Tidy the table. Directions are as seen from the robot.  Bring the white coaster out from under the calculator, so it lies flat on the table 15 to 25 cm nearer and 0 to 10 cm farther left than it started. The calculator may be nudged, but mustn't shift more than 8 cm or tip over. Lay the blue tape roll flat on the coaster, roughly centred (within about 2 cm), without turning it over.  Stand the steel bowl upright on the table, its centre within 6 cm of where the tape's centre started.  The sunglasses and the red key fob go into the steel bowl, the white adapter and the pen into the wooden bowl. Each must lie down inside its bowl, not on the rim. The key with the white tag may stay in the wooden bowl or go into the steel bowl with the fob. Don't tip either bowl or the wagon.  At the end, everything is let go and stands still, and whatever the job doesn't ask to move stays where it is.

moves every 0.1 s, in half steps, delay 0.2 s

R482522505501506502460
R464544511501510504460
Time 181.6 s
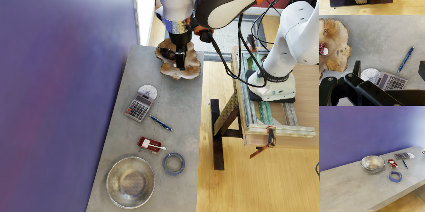C562 R527653376519598499483502401088e627548385

R432584521503520508460
R410614532504528509460
R395638542504534509462
R389648547506536508471
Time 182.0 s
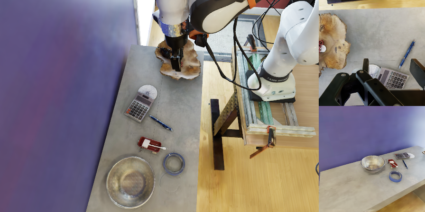C562 R520661378515599498476501403057e619549386

R381648550506538508481
R376646550507538510490
R375644552505536511500
R376644553505536511500
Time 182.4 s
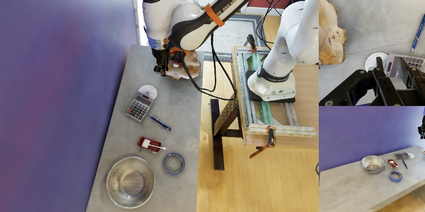C562 R505683384509600497459501409028e600554388

R380640555505536511500
R382638559507536510500
R401614550506528508500
R418590540505522507500
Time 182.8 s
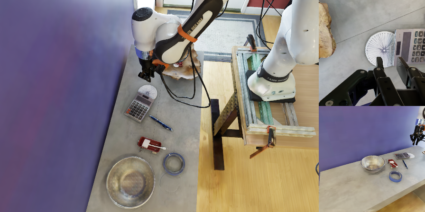C562 R489704392503600498443500418028e581565391

R443552523503514505500
R463524514505508504500
R477504506504506502500
R486496505
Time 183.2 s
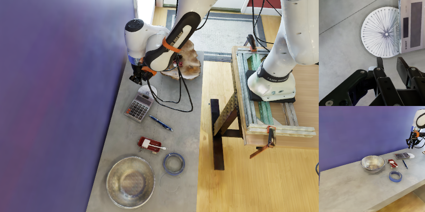C562 R481715396501600498437500422028e571574393

R491496504
R495498503
hold
hold
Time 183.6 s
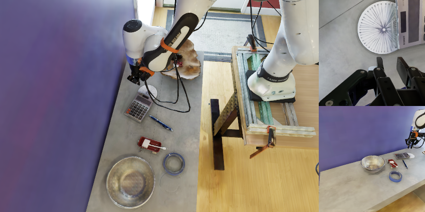C562 R479715396500600499436499424028e570575393

hold
hold
hold
hold
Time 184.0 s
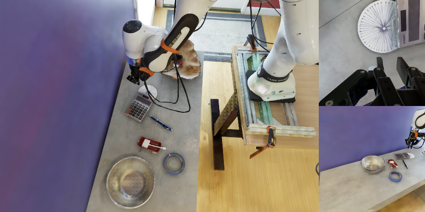C562 R479715397500600500435500424028e570575392

R490526510500498500500
R480546517
R478548518
R477554516498496501500
R478552511500494503500
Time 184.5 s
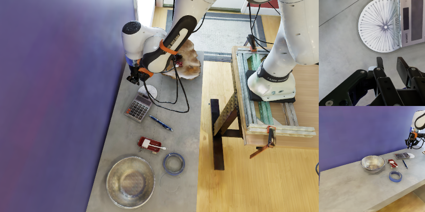C562 R478719398501600501435501424028e567578392

R480548509498494504500
R483542507498494504500
R486534508497494502500
R486528508497494502500
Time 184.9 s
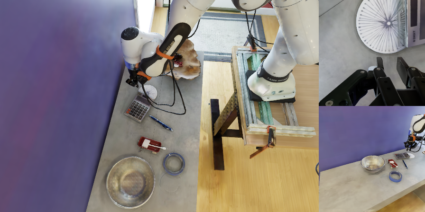C562 R477725399501600501435502424028e564582393

R487522509498494504500
R489520508498494504500
R490520507498494504500
R490520507497494502500
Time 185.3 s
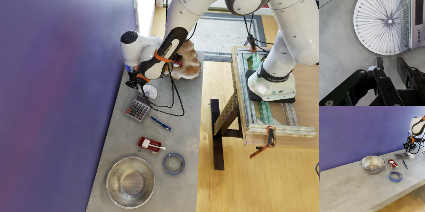C562 R475730400502600501435502424028e561586393

R492514506497494502500
R492508506497496502500
R493504505497496502500
R495500506497496502500
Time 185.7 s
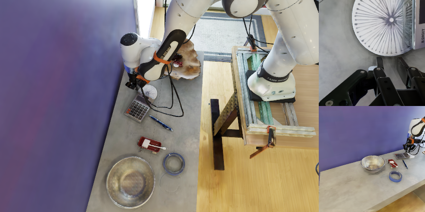C562 R475732400502600501436502423028e560588393

R496500505497496502500
R498500504497496502500
hold
hold
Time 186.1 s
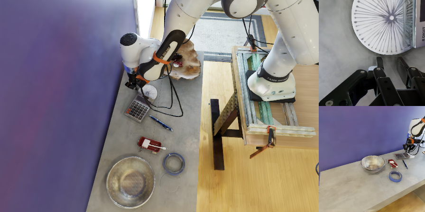C562 R474732401501600501436502423028e560588394

R499502496
R500500493
R501500492
R501500494
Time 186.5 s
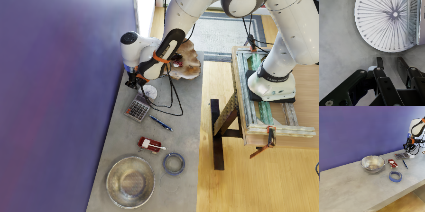C562 R474733401501600501437501422028e560588394

R502500496
hold
hold
hold
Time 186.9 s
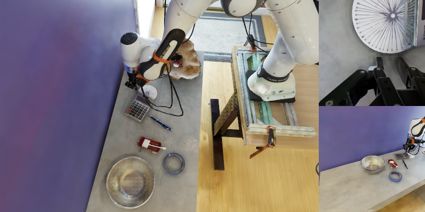C562 R474733401500600500437501422028e560588394

R511496495
R519492489
R528492485500504500500
R536490485500508500500
R556490475500512500500
R573490468502514499500
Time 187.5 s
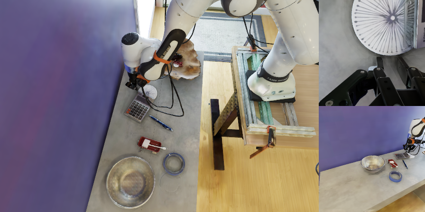C562 R475733400500600500437499422028e561587394

R587490461500514497500
R597492454502512496500
R600492451502510496500
R600492451503506498500
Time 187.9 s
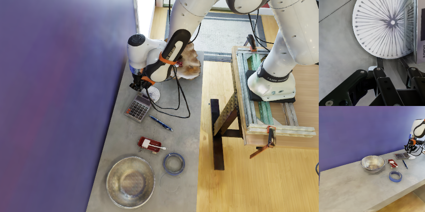C562 R482733396499600499434498425028e562584393

R500500500500500500500
R500500500
R490500507
R492500506
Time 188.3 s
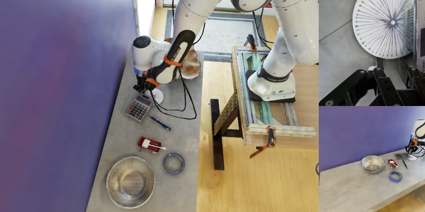C562 R484733395498600499434497425028e564583393

R495502503
R496502501
hold
hold
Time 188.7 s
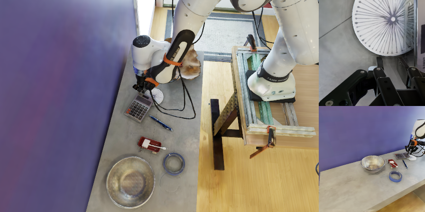C562 R483733395497600499434497425028e563583393

hold
hold
hold
hold
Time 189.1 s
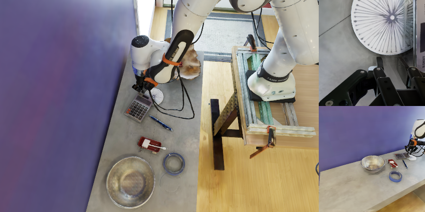C562 R483733395498600499434498425028e563583393

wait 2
R512496499500502497500
R522490499504506495500
R530490494504506495500
R539490490504508495500
R551490481503508498500
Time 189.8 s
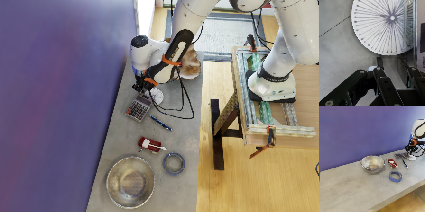C562 R483733395499600499434498425028e563583392

R562490476503508498500
R571490469504506499500
R575490467506504501500
R576490466505502504500
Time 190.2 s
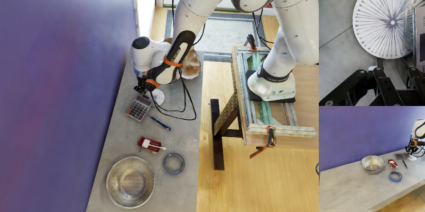C562 R488733392501600499433500426028e564582391

R576490466506500505500
R576490466506498505500
R578490465506498505500
R577490463506496505500
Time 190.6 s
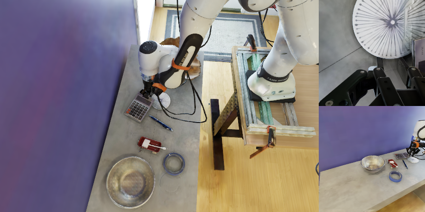C562 R495733387500600500434500425029e567578387

R575490464507494507500
R575490464509492509500
R573490465509490509500
R572490467507490507500
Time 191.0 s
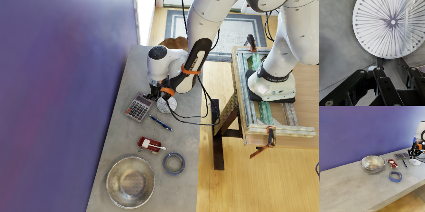C562 R502733382498600502437500422029e569575383

R570490468506490508500
R562490471505492507500
R558490474505494507500
R546490482503496505500
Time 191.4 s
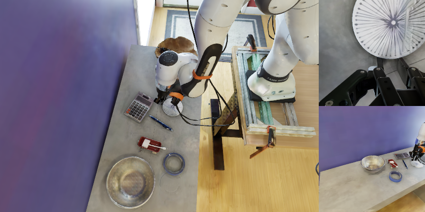C562 R509733377495600504442501419029e572573379

R535490490
R528490495
R523490498
R520490498
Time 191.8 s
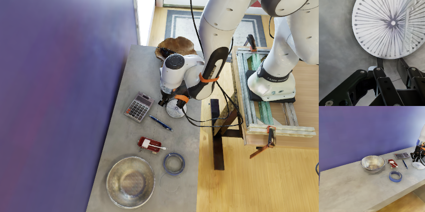C562 R512733375495600505444501417028e573572376

R520490498
R519490499
R512492499
R504492499
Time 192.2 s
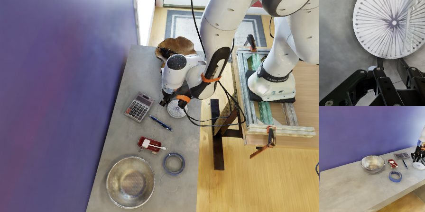C562 R514733375494600505444501417028e573572376

R499492498
R494492499
R494492499
R494494499
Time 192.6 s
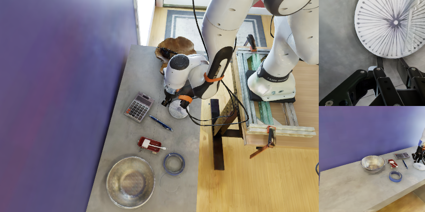C562 R515732375494600505443501418028e574571376

R496498501
hold
hold
hold
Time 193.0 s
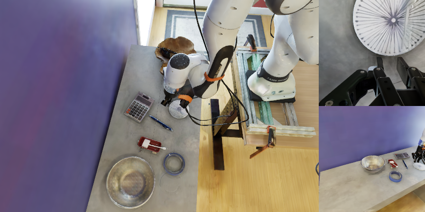C562 R515731375493600505443500418028e576569376

R498476501
R495450503
R490410482
R488378462499496496500
R486380414500494493500
R486394376499492491500
R491426345496490491500
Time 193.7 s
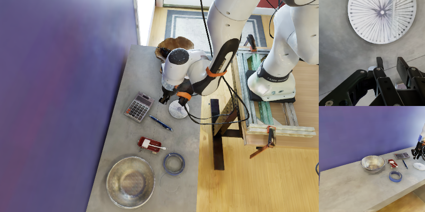C562 R511718371492600505444500417028e582564376

R495454330498490490500
R506482327498490490500
R513498327498492490500
R527510330496492488500
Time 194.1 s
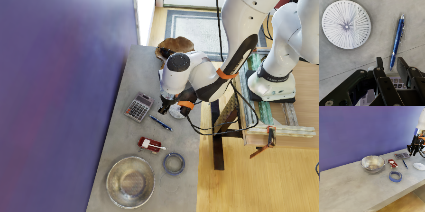C562 R511708350493600504449500414028e590560373

R536520333496492488500
R548526342496492488500
R557526348496494488500
R551524378496496488500
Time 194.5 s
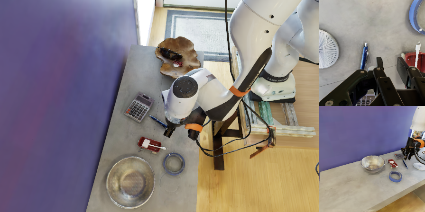C562 R516706325495600502455499411028e591561367

R542520404498498490500
R523516442499500491500
R509512467499502491500
R500512483499504491500
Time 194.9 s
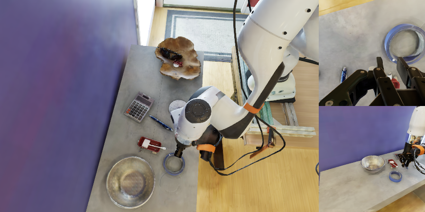C562 R524708307497600500459499409028e591563361

R498510487499504491500
R500510486499504491500
R500512486499504491500
R498510487500502493500
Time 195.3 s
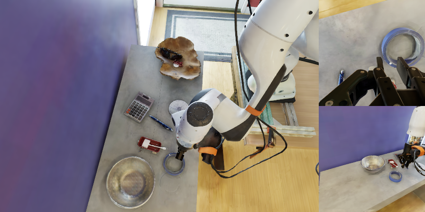C562 R525708306498600501458500409028e591563360

R499508491
R499506496
hold
hold
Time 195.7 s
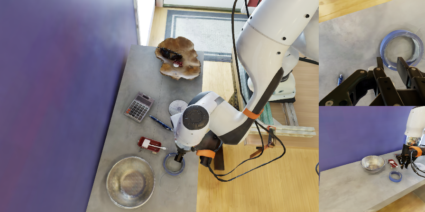C562 R524710305501600501456501410028e590564359

R501496502
R501496502
R501496502
R501496502
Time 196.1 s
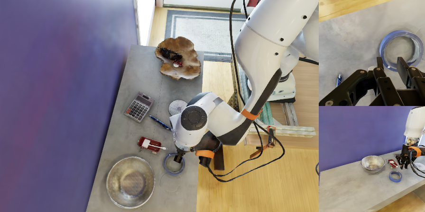C562 R524710305501600500457501410028e589565359

R501496502
R501496502
R501496502
R501496502
R498522504500500500514
R493550507500500500514
R488580511500500500511
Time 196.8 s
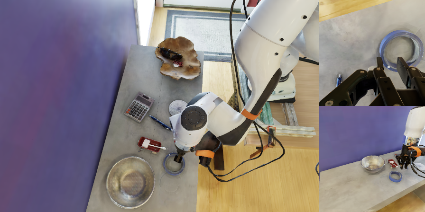C562 R524710305501600500457501410031e588565359

R482604510
R478608503
R477602499
R479582495
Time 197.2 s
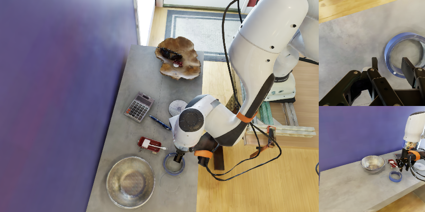C562 R525720307503600501457502410043e584569357

R478564493499498506500
R479542495499498506500
R480526497500498507500
R482516498499498508500
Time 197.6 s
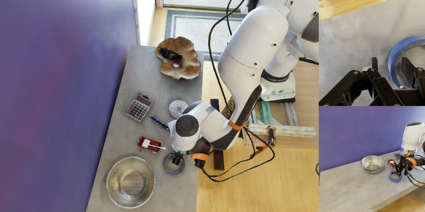C562 R525729307504600501456503410043e580575354

R483514497499498508500
R486514498500498507500
R488514501499498506500
R491514501
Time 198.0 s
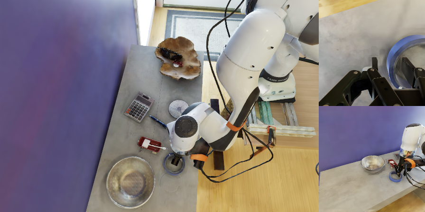C562 R523730306503600500456501410042e579576353

R493510500
R496506498
hold
hold
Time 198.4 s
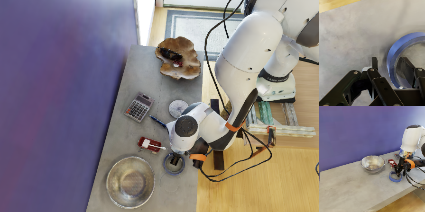C562 R522732306501600500457500410042e578577353

hold
hold
hold
hold
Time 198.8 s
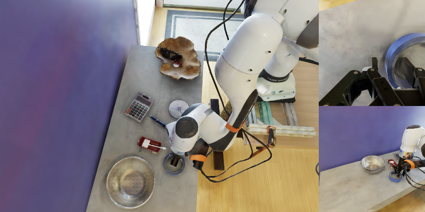C562 R522732306501600500458500409042e578578352

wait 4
R501498502500500500460
R501498502500500500460
R501498502500500500461
R501498502500500500471
R501498502500500500480
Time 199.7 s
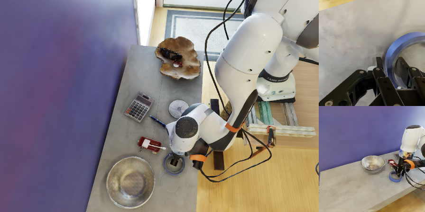C562 R522732306501600500457500410020e578577352

R501498502500500500489
R501498502500500500489
R501498502500500500489
R501494502
R501490502
R502460503
R502430503
R505388514
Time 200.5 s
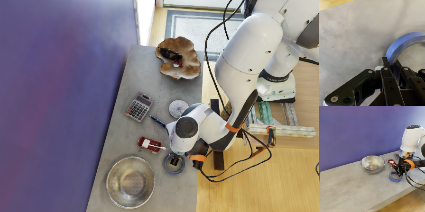C562 R522731306500600500457500410011e579576353

R511356526
R518364536
R523386543
R527430535
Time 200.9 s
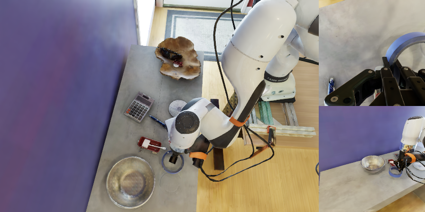C562 R519716307499600500457500410011e584569357

R528466522499496496490
R525488512498496494490
R521496505498496494490
R516496501498496494490
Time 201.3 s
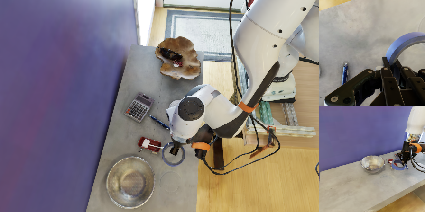C562 R521708311498600501456500410011e590563362

R512494499498496494490
R510492498
R508492497
R504494499
